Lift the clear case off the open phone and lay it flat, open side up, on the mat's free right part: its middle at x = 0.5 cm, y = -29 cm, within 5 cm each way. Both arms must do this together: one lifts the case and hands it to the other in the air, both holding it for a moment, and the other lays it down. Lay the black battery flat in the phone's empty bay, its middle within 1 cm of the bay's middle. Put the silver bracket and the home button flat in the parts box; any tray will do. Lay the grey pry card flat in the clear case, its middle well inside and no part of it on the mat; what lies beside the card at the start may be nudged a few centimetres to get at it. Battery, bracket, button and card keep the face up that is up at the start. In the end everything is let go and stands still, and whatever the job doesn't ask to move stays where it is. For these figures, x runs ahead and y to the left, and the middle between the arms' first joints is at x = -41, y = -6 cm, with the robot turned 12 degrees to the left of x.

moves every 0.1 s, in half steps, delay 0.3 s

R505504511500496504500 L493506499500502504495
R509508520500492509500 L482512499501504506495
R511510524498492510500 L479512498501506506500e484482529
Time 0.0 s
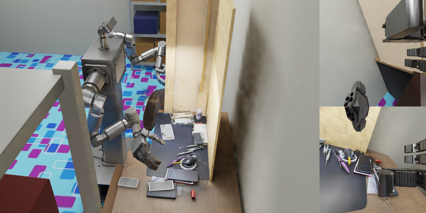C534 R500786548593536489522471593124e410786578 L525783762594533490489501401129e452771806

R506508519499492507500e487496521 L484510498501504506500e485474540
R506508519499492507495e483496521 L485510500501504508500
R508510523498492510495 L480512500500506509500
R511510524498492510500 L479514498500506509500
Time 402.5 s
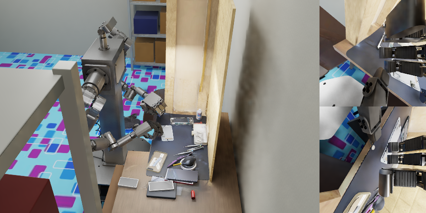C534 R495824630555583511417554513028e394785566 L502817677522598504586482453000e402776752

R500500504
R501500506
R502500504
R500502504501498502500
R499502507
R500502504
R501504502
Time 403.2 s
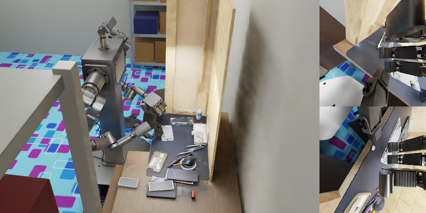C534 R495825631555583511416553513028e394785566 L502817677522598504586482453000e402776752

R500506500
R500506500
R500504500
R500504500
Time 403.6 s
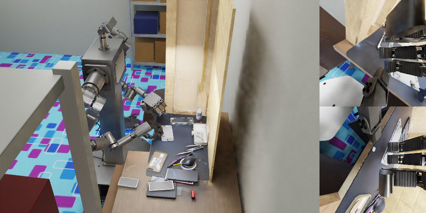C534 R495825631554583512416553513027e395785566 L502817677522598504586482453000e402776752

hold
R500504500
R500504500
R502504499
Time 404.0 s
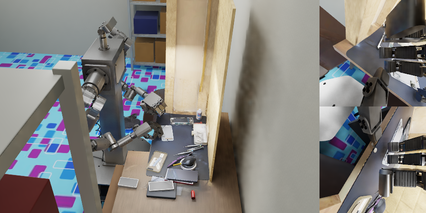C534 R495826631554583512416553512027e396785567 L502817677522598504586482453000e402776752

R502504499
hold
R500502500
R500504500
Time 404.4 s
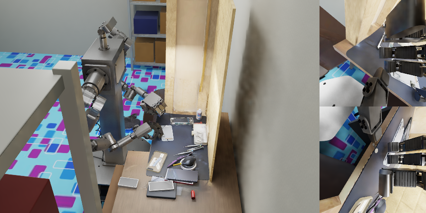C534 R495827631554583512416553512027e396785567 L502817677522598504586482453000e402776752

R500506500
R500504500
hold
hold
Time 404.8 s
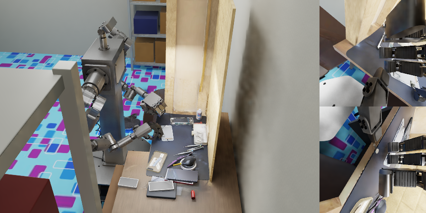C534 R495828632554583512416553512027e397785567 L502817677522598504586482453000e402776752

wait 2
R499500494
R498502490499502498500
R500500496
R499500494
R499500492
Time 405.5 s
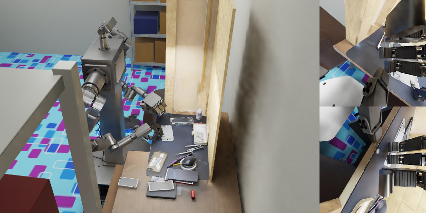C534 R495828631554583512416553513027e397785567 L502817677522598504586482453000e402776752

R499500492
R500500491
R499500494
R499500494
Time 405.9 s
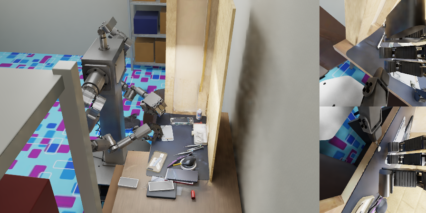C534 R495828630555583512416553513028e397785567 L502817677522598504586482453000e402776752

R499500494
R500500496
R500500496
R500500496
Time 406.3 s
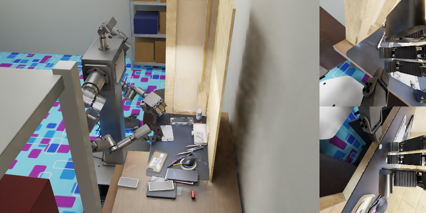C534 R495828629555583512416553513028e397785566 L502817677522598504586482453000e402776752

R500500496
R499500494
R499500494
R500500496
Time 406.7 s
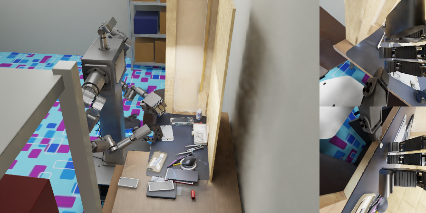C534 R495828628555583512416553513028e396785565 L502817677522598504586482453000e402776752

R500500496
R500500496
R499500494
R499500494
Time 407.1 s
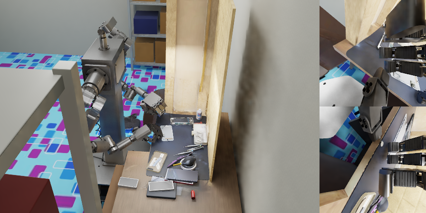C534 R494828627555583512416553513028e396785564 L502817677522598504586482453000e402776752

R500500496
hold
hold
hold
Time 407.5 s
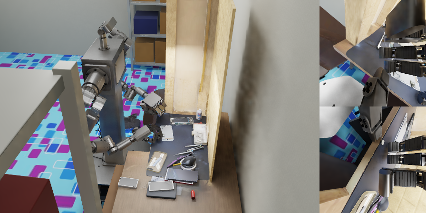C534 R494828626555583512416553513028e396785564 L502817677522598504586482453000e402776752

hold
R499500498
R497502499
R497500499
R497500499
R497502499
R499500498
hold
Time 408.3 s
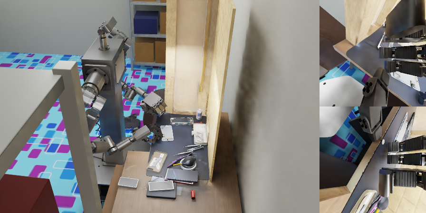C534 R494828625555583511417554513028e396785563 L502817677522598504586482453000e402776752

R499498498
R500494500
R500494500
R500494500
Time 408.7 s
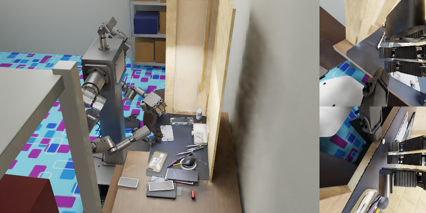C534 R494828625555583511417554513028e395785563 L502817677522598504586482453000e402776752

R498494501
R499496503
hold
hold
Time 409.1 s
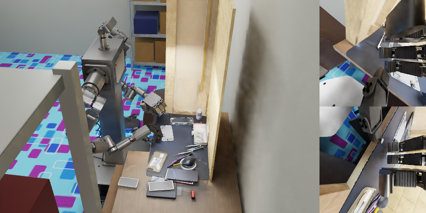C534 R494827624555583511417554513028e395785563 L502817677522598504586482453000e402776752

hold
R500498500
hold
R500496500501500502500
R500494500
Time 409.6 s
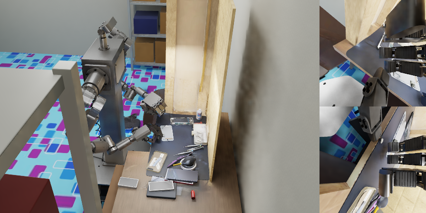C534 R494827624555583511417554513028e394785562 L502817677522598504586482453000e402776752

R500496500
R500496500
R500496500500500500496
hold
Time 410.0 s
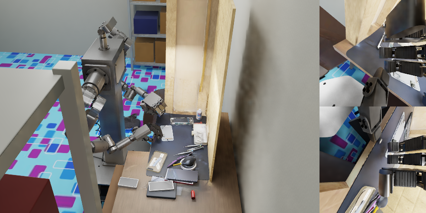C534 R494826625554583511416553513028e393785562 L502817677522598504586482453000e402776752

hold
R502498499
hold
hold
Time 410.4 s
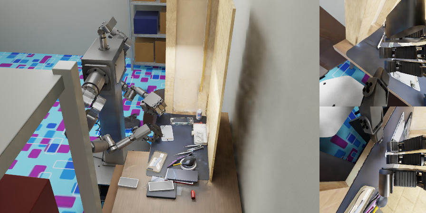C534 R494825625554583511416553513021e393784562 L502817677522598504586482453000e402776752

R502500499500500500495
R502498499500500500495
hold
R503500501
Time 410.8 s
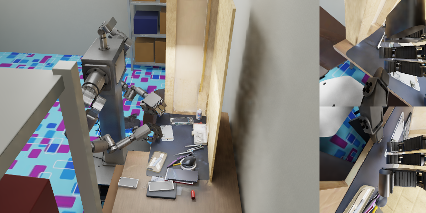C534 R494825624554583511416553513019e393784562 L502817677522598504586482453000e402776752

hold
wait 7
R500502500500500500495
R500504500500500500495
hold
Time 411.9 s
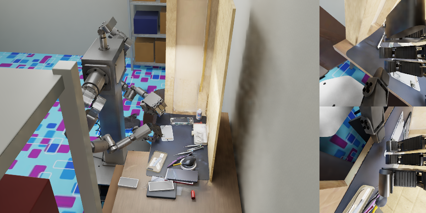C534 R495825624554583511416553513015e393784562 L502817677522598504586482453000e402776752

hold
R500502500
hold
R500502500
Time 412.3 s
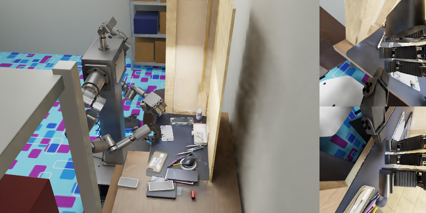C534 R495825624554583511416553513009e393784562 L502817677522598504586482453000e402776752

R500504500
hold
hold
R500502500500500500496
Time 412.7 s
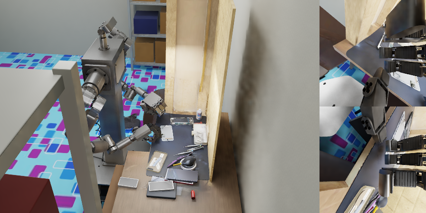C534 R495826624554583511416553513009e393785562 L502817677522598504586482453000e402776752

hold
hold
hold
hold
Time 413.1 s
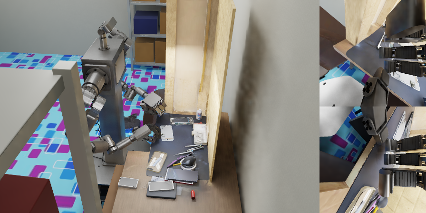C534 R495826624554583511416553513002e394785562 L502817677522597504586482453000e402776752

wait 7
R501496502
R503492501
R506486499
R510484498
R513486499
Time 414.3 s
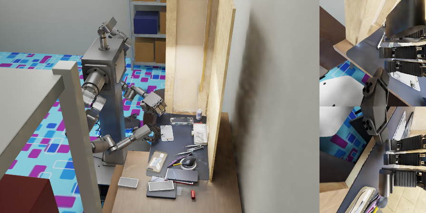C534 R495826624554583511416553513001e394785562 L502817677522597504586482453000e402776752

R513488499
R508494499
hold
hold
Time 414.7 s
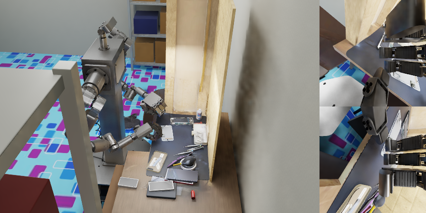C534 R497823625554583512416553513001e393784562 L502817677522597504586482453000e402776752

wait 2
R511496500
R521490502499498503500
R525488502
R525490502499498503500
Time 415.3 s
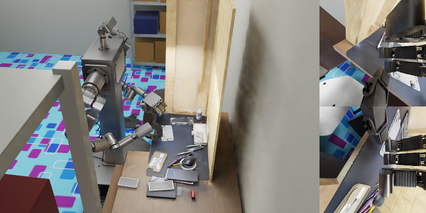C534 R498822625554583512416553513001e393784562 L502817677522597504586482453000e402776752

R521492502499500503500
R521492502500500504500
R525492502498498505500
R526490504
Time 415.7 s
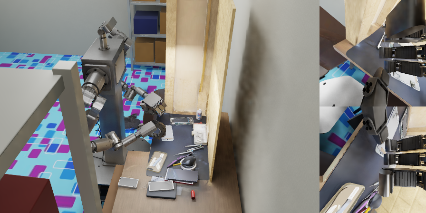C534 R503820625552584511415551512001e395785561 L502817677522597504586482453000e402776752

R526490504499500503500
R526490504500498504500
R526490504500498504500
R525492502497500503500
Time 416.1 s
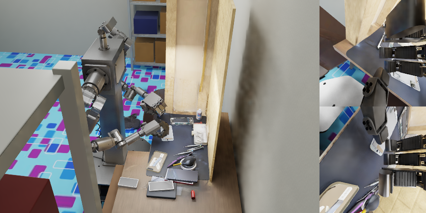C534 R508818625550586511413549510001e397785562 L502817677522597504586482453000e402776752

R525494506498500505500
R526496508498498505500
R526496508500498504500
R526494510500498504500
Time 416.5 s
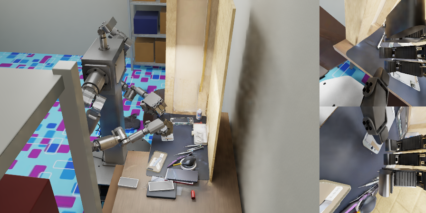C534 R513817626547588510412546509001e400786563 L502817677522597504586482453000e402776752

R526496510498498505500
R526496508498498505500
R523496507
R524496509500500504500
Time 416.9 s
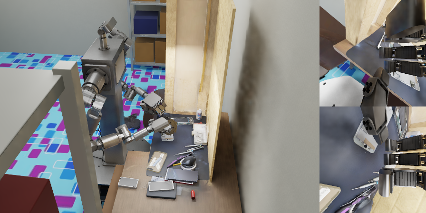C534 R519816628543590510410543507001e403786566 L502817677522597504586482453000e402776752

R525498511498498505500
R525498511498498505500
R526498510498498505500
R525498511498498505500
